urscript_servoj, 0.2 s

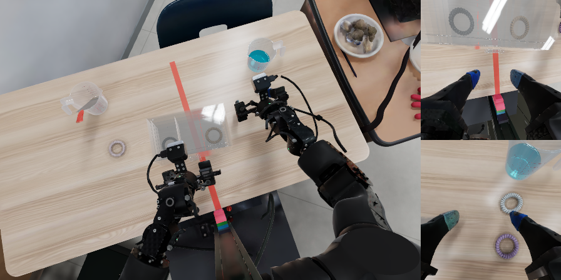R joints 27 27 -40 46 44 -2 -17, 400 -217 44, 67 6 -74, 9 -100 0, 93. L joints 1 -16 38 109 -18 37 71, 220 27 113, 33 -21 -92, -7 -98 20, 56. Camera 152 -1 768, 20 -6 -98, -29 -96 0
servoj([0.4678, 0.4664, -0.7010, 0.8044, 0.7689, -0.0301, -0.2920]) # right
rq_move(2) # right
servoj([0.0166, -0.2710, 0.6556, 1.8997, -0.3219, 0.6502, 1.2336]) # left
rq_move(102) # left

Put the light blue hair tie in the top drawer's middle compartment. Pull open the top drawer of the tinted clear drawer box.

servoj([0.5146, 0.4296, -0.7086, 0.6918, 0.7600, 0.0134, -0.2610]) # right
rq_move(1) # right
servoj([-0.0058, -0.2473, 0.6555, 1.8487, -0.3239, 0.6339, 1.2144]) # left
rq_move(100) # left
